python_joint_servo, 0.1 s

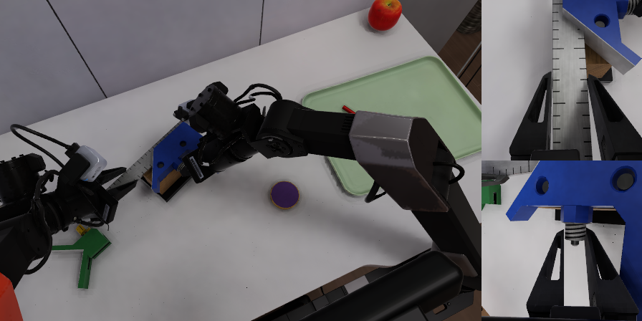R joints 44 131 -110 28 14 30, 367 79 80, 27 60 -75, 38 -78 -49, 16. L joints -4 109 -63 6 -46 47, 396 189 85, 36 -73 -58, -90 -43 -1, 30. Camera 91 90 687, 38 -17 -91, -40 -92 0
right.servo_j([0.762, 2.283, -1.913, 0.494, 0.241, 0.522])
right.gripper.move(0.016)
left.servo_j([-0.064, 1.896, -1.104, 0.111, -0.804, 0.812])
left.gripper.move(0.030)

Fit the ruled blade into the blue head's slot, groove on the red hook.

right.servo_j([0.761, 2.288, -1.921, 0.502, 0.246, 0.524])
right.gripper.move(0.027)
left.gripper.move(0.014)
